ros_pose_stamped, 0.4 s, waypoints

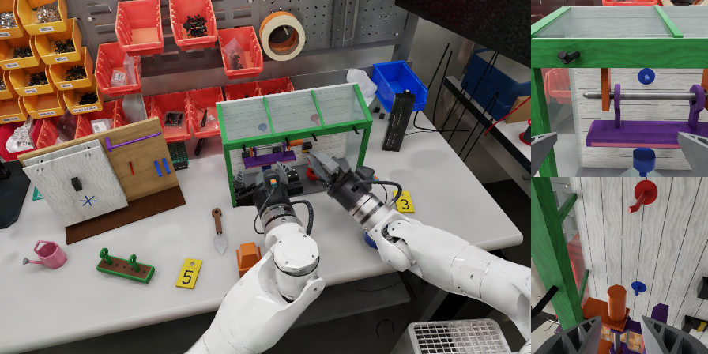R 622 -128 159, 75 59 28, 32 4 -95, 27. L 592 -6 162, 98 14 -14, 14 -99 0, 82. Camera -8 10 774, 69 -3 -73, -8 -100 -3
right_pose: {position: {x: 0.6223, y: -0.1278, z: 0.1592}, orientation: {x: -0.559, y: 0.216, z: -0.408, w: 0.688}}
right_gripper: {position: 0.0269}
left_pose: {position: {x: 0.5924, y: -0.0059, z: 0.1620}, orientation: {x: -0.752, y: -0.051, z: -0.655, w: 0.047}}
left_gripper: {position: 0.0817}

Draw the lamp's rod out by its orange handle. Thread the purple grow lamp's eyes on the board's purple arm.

right_pose: {position: {x: 0.6224, y: -0.1279, z: 0.1593}, orientation: {x: -0.560, y: 0.216, z: -0.408, w: 0.688}}
right_gripper: {position: 0.0260}
left_pose: {position: {x: 0.5961, y: -0.0393, z: 0.1625}, orientation: {x: -0.752, y: -0.047, z: -0.656, w: 0.040}}
left_gripper: {position: 0.0830}
